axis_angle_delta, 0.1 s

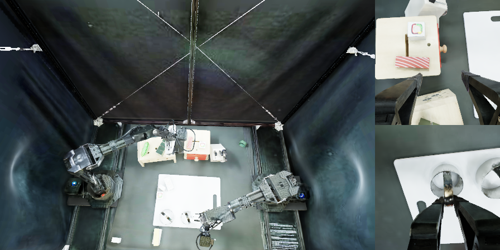R -145 -90 80, 0 0 -100, 10 100 0, 11. L 192 33 204, -5 -63 -78, -100 7 1, 53. Camera -210 16 1240, 46 -1 -89, 2 -100 2

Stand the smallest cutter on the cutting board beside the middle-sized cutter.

right position: 0.2 0.1 0.2; rotation: 0.45 0.27 -0.85 0.4; gripper: 3.2
left position: 0.0 0.0 0.0; rotation: -0.31 -0.85 0.43 0.1; gripper: 5.4
